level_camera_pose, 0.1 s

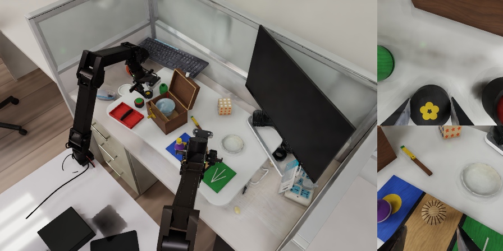R 54 967 615, 19 64 74, 97 1 -25, 55. L -195 1045 997, 31 93 -21, -54 -1 -84, 45. Camera 1063, 0 79 61, 100 0 0
R513742404519564574597501475055 L451761499531593479446499416045

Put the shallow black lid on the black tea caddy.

L451759499530593479446499416034
